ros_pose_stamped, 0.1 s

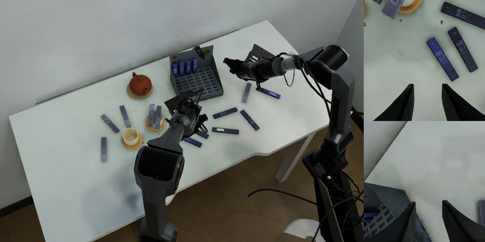R 456 -240 86, 68 -11 -73, -59 -67 -45, 32. L 277 88 109, 23 -5 -97, 5 -100 6, 31. Camera -250 365 1123, 48 -25 -84, -46 -89 0
right_pose: {position: {x: 0.4561, y: -0.2396, z: 0.0857}, orientation: {x: -0.842, y: 0.393, z: -0.355, w: 0.100}}
right_gripper: {position: 0.0315}
left_pose: {position: {x: 0.2772, y: 0.0877, z: 0.1088}, orientation: {x: 0.992, y: 0.028, z: 0.116, w: 0.027}}
left_gripper: {position: 0.0305}

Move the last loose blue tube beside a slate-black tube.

right_pose: {position: {x: 0.4421, y: -0.2583, z: 0.0769}, orientation: {x: -0.811, y: 0.471, z: -0.316, w: 0.139}}
right_gripper: {position: 0.0324}
left_pose: {position: {x: 0.2805, y: 0.0824, z: 0.0990}, orientation: {x: 0.992, y: 0.062, z: 0.108, w: 0.013}}
left_gripper: {position: 0.0310}
